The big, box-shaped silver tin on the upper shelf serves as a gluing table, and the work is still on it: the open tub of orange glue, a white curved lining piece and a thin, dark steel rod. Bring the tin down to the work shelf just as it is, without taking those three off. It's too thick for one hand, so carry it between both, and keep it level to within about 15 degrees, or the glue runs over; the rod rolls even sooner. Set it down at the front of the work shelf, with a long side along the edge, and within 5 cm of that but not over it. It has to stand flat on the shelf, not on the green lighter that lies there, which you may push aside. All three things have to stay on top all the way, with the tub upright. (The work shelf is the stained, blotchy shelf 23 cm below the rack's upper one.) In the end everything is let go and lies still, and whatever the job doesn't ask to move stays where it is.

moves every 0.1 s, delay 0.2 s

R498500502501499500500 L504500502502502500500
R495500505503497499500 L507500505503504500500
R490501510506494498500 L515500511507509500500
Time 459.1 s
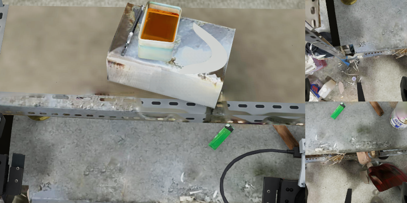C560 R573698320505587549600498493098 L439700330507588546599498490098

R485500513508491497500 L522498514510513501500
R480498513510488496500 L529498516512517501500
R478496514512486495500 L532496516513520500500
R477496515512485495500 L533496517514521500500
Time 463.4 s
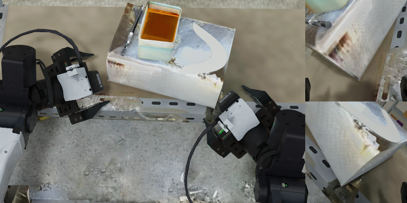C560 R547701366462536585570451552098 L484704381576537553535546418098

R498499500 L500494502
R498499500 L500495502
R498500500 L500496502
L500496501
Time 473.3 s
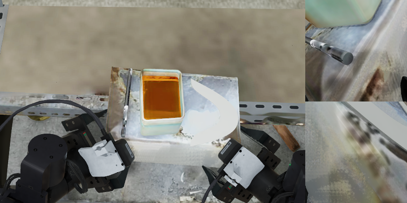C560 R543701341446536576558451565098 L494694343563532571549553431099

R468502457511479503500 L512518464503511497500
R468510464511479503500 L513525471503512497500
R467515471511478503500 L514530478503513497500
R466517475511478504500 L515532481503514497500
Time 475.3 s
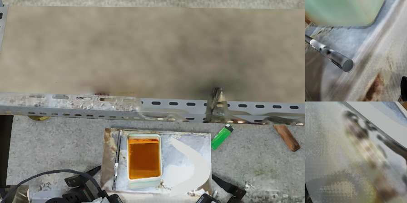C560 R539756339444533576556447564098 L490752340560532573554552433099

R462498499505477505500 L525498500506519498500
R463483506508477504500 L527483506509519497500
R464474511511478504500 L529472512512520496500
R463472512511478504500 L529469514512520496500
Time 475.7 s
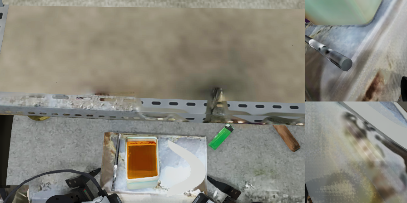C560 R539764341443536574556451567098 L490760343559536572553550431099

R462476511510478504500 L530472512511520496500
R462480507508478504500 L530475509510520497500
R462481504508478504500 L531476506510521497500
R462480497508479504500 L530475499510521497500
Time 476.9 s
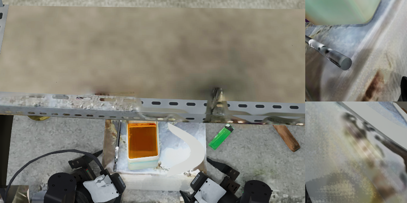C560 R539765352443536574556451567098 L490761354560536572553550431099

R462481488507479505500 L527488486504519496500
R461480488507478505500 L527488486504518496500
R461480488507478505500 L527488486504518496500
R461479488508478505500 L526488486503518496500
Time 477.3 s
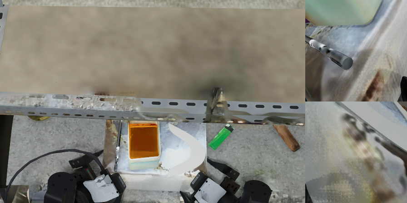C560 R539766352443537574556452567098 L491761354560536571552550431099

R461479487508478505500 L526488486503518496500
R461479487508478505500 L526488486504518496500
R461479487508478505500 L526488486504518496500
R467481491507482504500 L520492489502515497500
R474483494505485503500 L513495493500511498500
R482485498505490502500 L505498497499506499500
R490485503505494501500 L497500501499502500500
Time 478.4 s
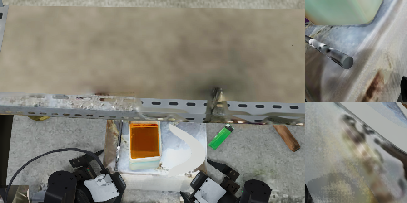C560 R540766352444538573557453568098 L491761354561537570552549430099

R520480482505501499500 L470492479500496501500
R516481474504499499500 L476483476502498500500
R511484473502498500500 L480482478503499500500
R509484477503497499500 L483484481503500500500
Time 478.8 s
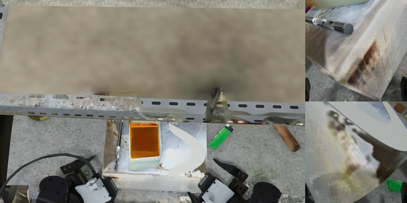C560 R545763350446538575558451566098 L485762350558540571553547430099

R507486481503497499500 L483488484
R506487483503497499500 L484490487503499500500
R505489485503498500500 L485491489
R504490487503498500500 L486494491502499500500
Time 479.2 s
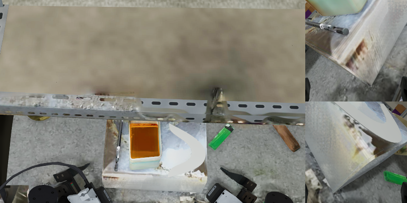C560 R547760343445538574556451567098 L483757344560539570552547429099

R503492489 L487494492
R504492489 L487494493
R505492489 L486494492
R505492489 L485494493501498501500
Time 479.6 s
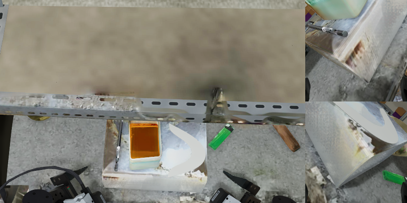C560 R549758340443537574555451567098 L482755340562538569551547428099

R503493491 L486496496
R502495493 L488497498502498501500
R501497495 L489499499502497501500
R501498495 L489500500502497501500
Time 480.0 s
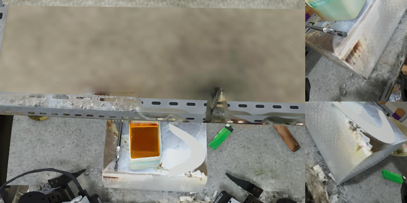C560 R549757339443536574555450567098 L481754339563538568551547427099

R501498495 L489500500501497501500
R502498495 L489500500501497501500
R502498495 L489500500501496501500
R501497496 L488499500502496501500
R501498497 L488499500502496501500
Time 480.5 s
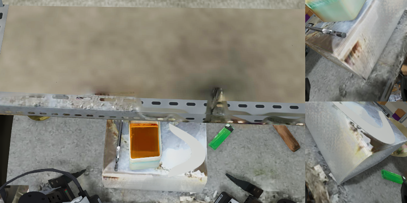C560 R549756338443536574555450567098 L481754339563538568550547427099

R501498497 L488499500501496501500
R501498497 L488499500502496501500
R501498497 L489499501502496500500
R501498497 L489499501502496500500
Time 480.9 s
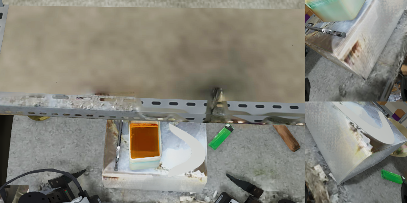C560 R549756338443536574555450567098 L481754338563538568550547427099

R501498497 L488500500501496501500
R501498497 L488502500500496501500
R501499498 L488502500500496501500
L488501500501496501500
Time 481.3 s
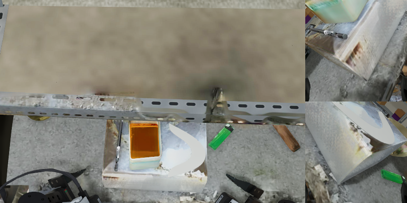C560 R550756338443536574555450567098 L481754339563537568550547428099

L488501500501496501500
L488501500501496501500
L488501500501496501500
L488501500501496501500
L491499501501497501500
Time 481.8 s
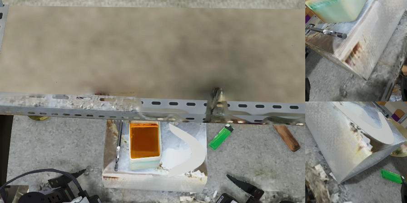C560 R550756338443536574555449567098 L481754339563538568550547428099

L494498501
L497499501
L497500501
L497501501
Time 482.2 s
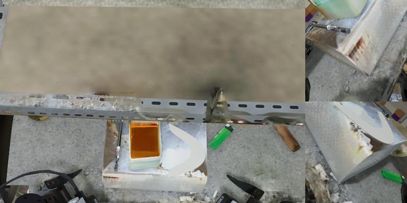C560 R550756338443536574555450567098 L479754339561537570551548429099

L497501501
L497501501
L497501501
L497501501
L498501500
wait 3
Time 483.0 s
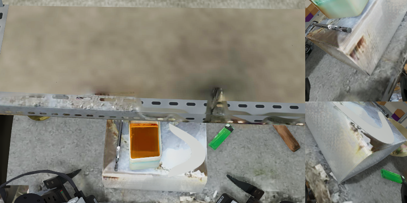C560 R550756338443536574555450567098 L479754339561537570552548429099

hold
hold
hold
hold
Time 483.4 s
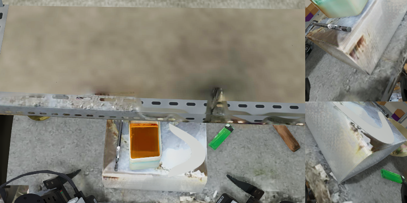C560 R550756338443536574555450567098 L478754339561537570552548429099

done
